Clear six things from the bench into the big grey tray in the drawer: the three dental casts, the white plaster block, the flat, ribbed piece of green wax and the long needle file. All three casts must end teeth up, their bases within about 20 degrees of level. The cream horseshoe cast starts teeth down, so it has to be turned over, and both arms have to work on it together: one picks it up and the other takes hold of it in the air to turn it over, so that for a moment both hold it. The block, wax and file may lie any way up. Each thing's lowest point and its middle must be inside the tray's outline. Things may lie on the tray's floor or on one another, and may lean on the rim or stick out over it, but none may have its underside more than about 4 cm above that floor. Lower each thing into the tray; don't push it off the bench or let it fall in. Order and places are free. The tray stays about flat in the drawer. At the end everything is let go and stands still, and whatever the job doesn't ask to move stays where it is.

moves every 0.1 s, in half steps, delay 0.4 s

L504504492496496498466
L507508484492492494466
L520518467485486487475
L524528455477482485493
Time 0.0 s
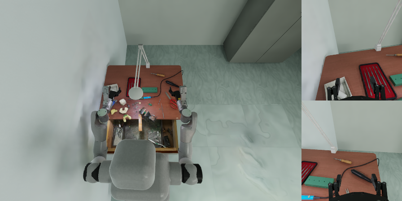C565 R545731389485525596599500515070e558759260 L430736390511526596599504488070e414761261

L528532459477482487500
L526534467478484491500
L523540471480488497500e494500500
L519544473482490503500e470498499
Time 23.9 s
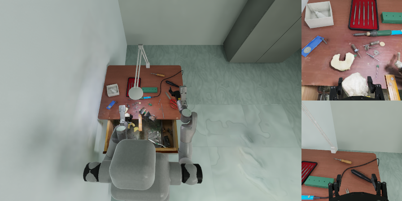C565 R545731389485525596599500515070e558759260 L452774342495571570600499509058e423764237

L486618459490496500490e474480459
L490612467490496500490e489486469
L491590478492496500490
L491568488
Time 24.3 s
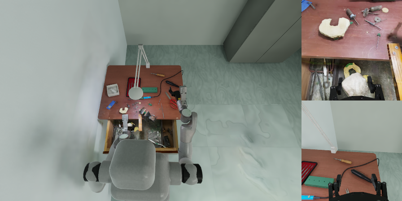C565 R545731389485525596599500515070e558759260 L455793328496578562600497509058e416761225

L496546494
L498532494
L500514498
L500504500
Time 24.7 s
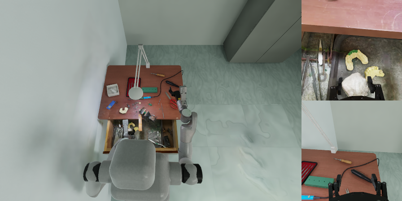C565 R545731389485525596599500515070e558759260 L453811323496581559599497512058e413758220

hold
hold
L500500502500498500514
L500500500500498500512
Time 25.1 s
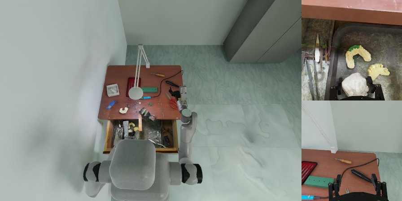C565 R545731389485525596599500515070e558759260 L453818322495581558599497512058e411758220

L500500500500500500511
hold
hold
hold
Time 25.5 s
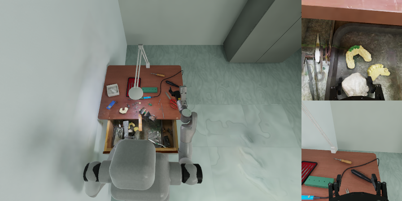C565 R545731389485525596599500515070e558759260 L453818323495581558599497512062e412758220

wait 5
L498484498
L498468496
L483438511504496504500
L473416525508492506500
L470396543518488509500
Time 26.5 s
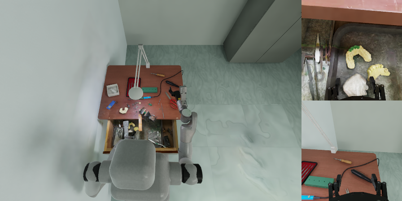C565 R545731389485525596599500515070e558759260 L453817322495581558599498512068e412758220

L467392553523488513500
L477390555531492512500e526510509
L487392553536496510500e518506505
L489404560530504503500
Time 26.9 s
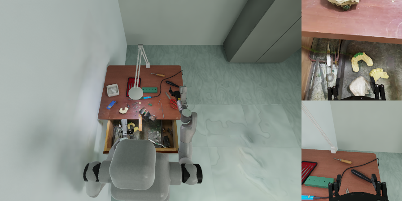C565 R545731389485525596599500515070e558759260 L449805325489579561599502515068e413758220

L486410573524514497500
L474426577518516497500
L473442571514514497500
L479470553508510496500
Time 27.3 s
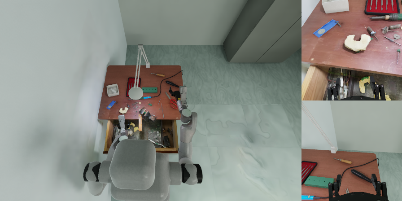C565 R545731389485525596599500515070e558759260 L444783336481563575598506520068e416760223

L484490537504506498500
L491502518
L494500506
hold
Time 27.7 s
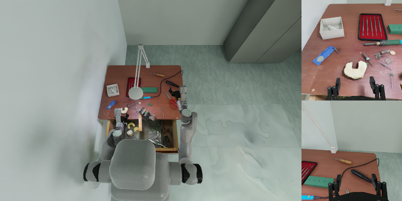C565 R545731389485525596599500515070e558759260 L441771349492555583600501509068e409760231

hold
hold
hold
Le529508489
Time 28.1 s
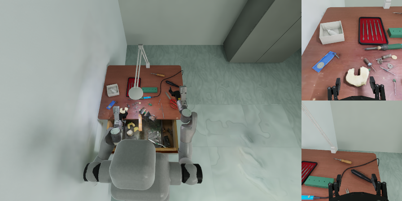C565 R545731389485525596599500515070e558759260 L440770353493554584600501507068e408760233

Le555514481
Le571516475
Le573512477
hold
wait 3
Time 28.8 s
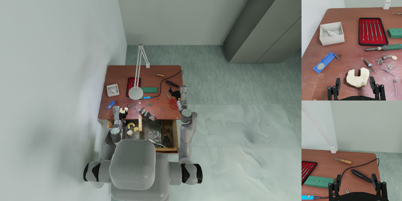C565 R545731389485525596599500515070e558759260 L439770353494553584600502507068e416762230

hold
hold
L502508504500506500500
L504516508500510498500
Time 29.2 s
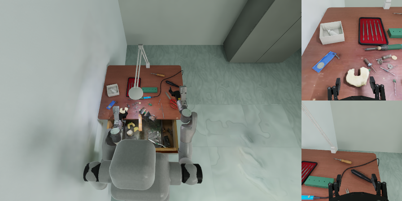C565 R545731389485525596599500515070e558759260 L440770353494554584600500507068e421763229

L501530514498522498500
L501540518496534498500
L491542522498522502500e423478518
L491542524500506504500
L503534516
L504524510
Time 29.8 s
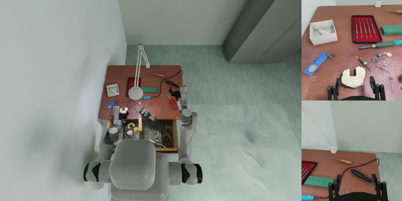C565 R545731389485525596599500515070e558759260 L442774354506555584600497494068e414761229

L502510506
L500504502
hold
hold
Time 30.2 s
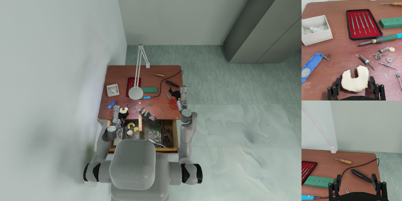C565 R545731389485525596599500515070e558759260 L441781358510555583599498489068e406759232

L500500502500502500460
L500500502500502500460
L500500502500500500460
L500500502500500500460
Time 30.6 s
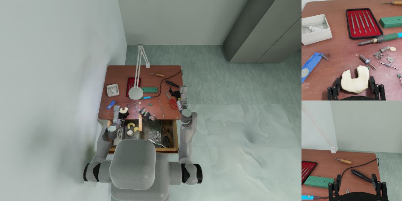C565 R545731389485525596599500515070e558759260 L441782358510555583599499488068e406759232

L500500500500500500460
hold
hold
L504484502500498494490
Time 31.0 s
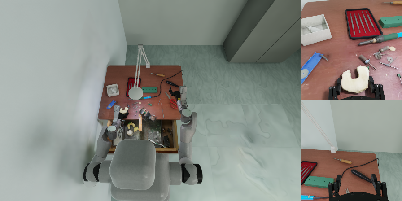C565 R545731389485525596599500515070e558759260 L441782358511555583599499488063e406759232

L506466502500498490490
L516452505499496476490
L526448509498492466490
L522460509499492470490
L516472507501496478490e518506505
L506488504501498488490e500500504
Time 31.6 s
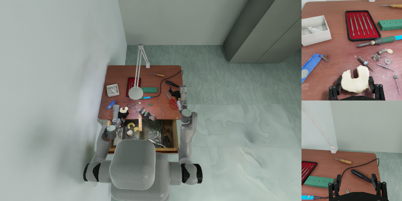C565 R545731389485525596599500515070e558759260 L442779358514555582599493488063e407760233

L498494504
L498498502
hold
hold
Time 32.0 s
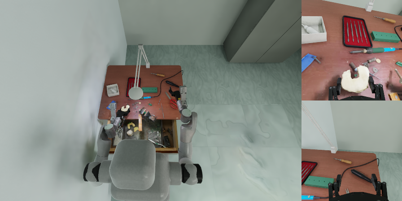C565 R545731389485525596599500515070e558759260 L447773359521553582596475492063e414762234

R490502494500492502500 L506494502498498492490
R479502489500486504500 L512488503499498484490
R461506478500474508500 L524476507498494466490
R443510467502464510500 L532470508496492454490
R436516461501458514500 L538466510495492444490e548510510
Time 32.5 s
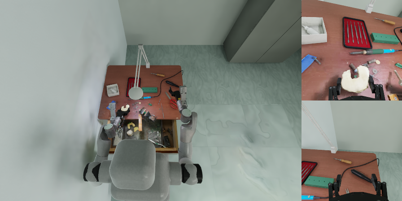C565 R545731389484525595599501517070e558759260 L447772359521553582596473493063e415762234

R430522459501456516500 L540466510493492440490e537506512
R428526459501456518500 L535466512493494442490
R424528456501456520500 L537464512493496442490
R420532456501458524500 L535464512491498441490
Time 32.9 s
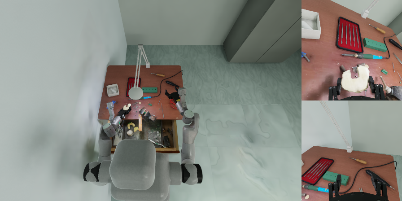C565 R536731385466523591594506533070e562758258 L451769360530549582589454496063e422764234

R420532458501460528500 L536462510491498441490e517502513
R416536460498462532500 L534458510491500441490e496502510
R416534462500464532500 L534464506491504445490
R414532464500466534500 L534460508493506444490
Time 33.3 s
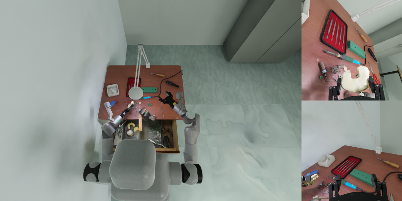C565 R518735375433512573574518565070e567758254 L461761362548536580557418503063e432765236

R416530466500468536500 L532456510493506442490e499502512
R425526472501474530500 L526460509492508450490e477502511
R435520481499480526500 L526470505494510462490
R452510490499488518500e491498522 L518478503495506474490
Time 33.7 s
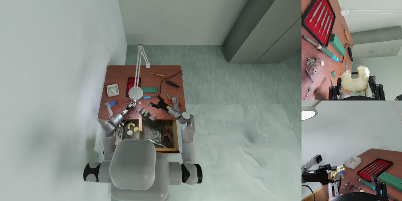C565 R501741366415494552548530582070e564758254 L468752363561518578518402508063e436765238

R466504496500492510500e503496518 L512484503497504482490e468500502
R484504499 L508490502498502490490e464500500
R496500500 L506504498
L504500498
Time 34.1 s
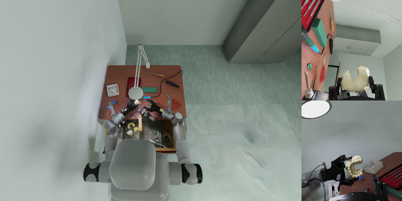C565 R487745361410475537526538589070e557759258 L473744364567500574486402513063e435766240

hold
hold
R492498504
R486496507
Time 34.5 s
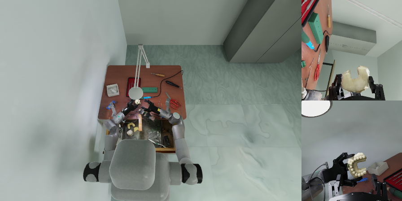C565 R484746361410473535523539589070e558759260 L474743364568496573480403514063e432766240

R471492515
R461492520
R459490520e497494526
R463488518e503492526
R475492511
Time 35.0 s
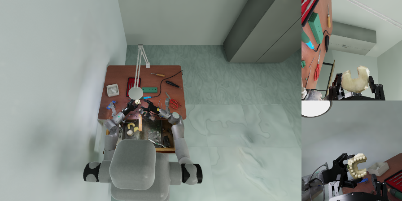C565 R482745362410473535523539589070e557759261 L474743364568496573480403514063e431766240

R484494507
R492496506
R496498504
R498500502
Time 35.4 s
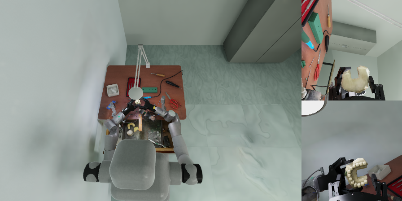C565 R475744365410473535523539589070e555758265 L474743364568496573480403514063e431766240

hold
hold
hold
hold
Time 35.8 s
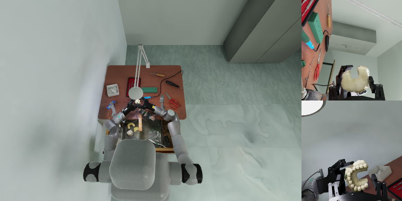C565 R474743366410473535523538589070e555757266 L474743364568496573480403514063e431766240

R500500500500502500460
R500500500500502500460
R500500498500500500460
R500500498500500500460
R500500498500500500460
R500500498500500500460
hold
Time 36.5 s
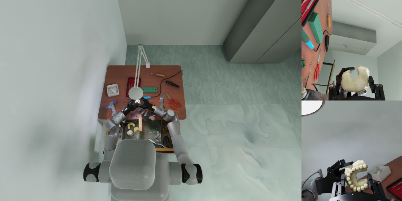C565 R474743366410473535524538589051e555758266 L474743364568496573480403514063e431766240

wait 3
L500500500500500500514
L500500500500500500507
L500500500500500500506
hold
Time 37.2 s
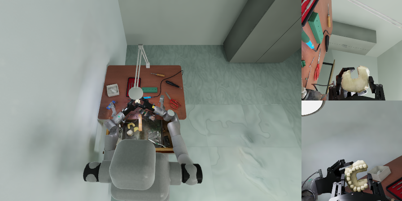C565 R474743366411473536524538589051e555758266 L475743364568496573480403514063e431766240

hold
hold
hold
L490500492
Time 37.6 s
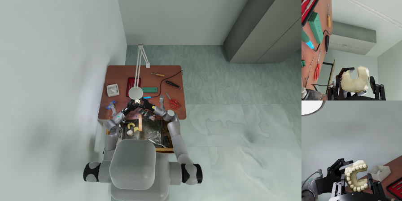C565 R474743366410473536524538589051e555758266 L475743364568496573480403514068e431766240

L481502483
L457504468e442492463
L440506457e428488451
R503502488500496494490e530496501 L434512459
R505504476503494486490e542494496 L437508467
R512510453505492472490 L451504482
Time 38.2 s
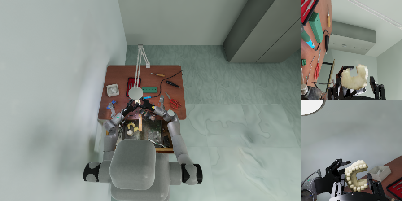C565 R474743366410473536524538589051e555758266 L472742362568495573479403514068e429765238

R515514433504490462490 L464506490
R518524411504486456490 L482504495
R519528403506486454490 L492504498
R519538397504486456490
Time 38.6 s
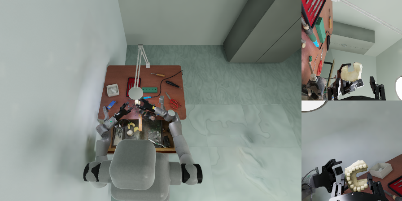C565 R474744362408479532523536590051e560757265 L460743355568496573479403514068e419763231

R519542395504486456490
R519554393504486460490
R517560393504486462490
R515576395500488464490
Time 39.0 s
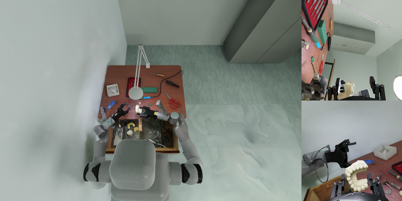C565 R477748345403507523524526593051e574754258 L457743354568496573480403514068e417762230

R513580396500490468490
R510594406500492468490
R508602414498492468490 Le510502500
R505608436498494464490 Le510502500
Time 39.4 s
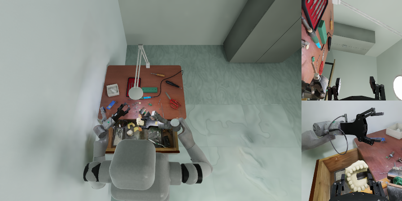C565 R480759324407533514521517596051e586749251 L457744354568496573480403514069e417762229

R502612454500494460490
R499612480502496460490
R494612500502496460490
R491606514504496464490
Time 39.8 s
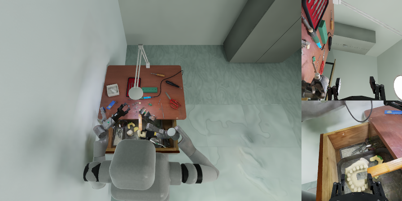C565 R482778307417554509519513597051e592745245 L457744354568497573480403514069e417762229

R491598522504498468490
R493578520503500478490
R493560514503500486490
R496540510502500494490
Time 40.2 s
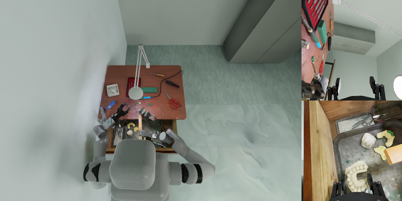C565 R483802302436576507519507598051e588748249 L457744354568496573480403514069e418763230

R498528506
R500512506
R502506504
hold
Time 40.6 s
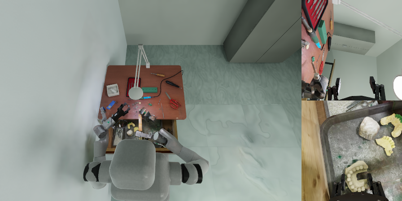C565 R482817305447585508519503598051e581752255 L457744354568496573480403514069e418763230

hold
R502502502500500498519
R502502502500500498519
R500502502500500498517
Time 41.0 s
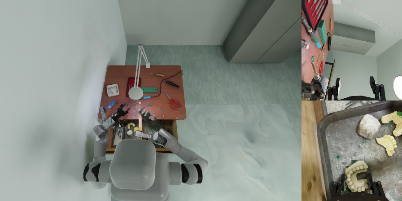C565 R481819305447585508519503598051e580752255 L457744354568496573480403514069e418763230

R500500502500500500505
hold
hold
hold
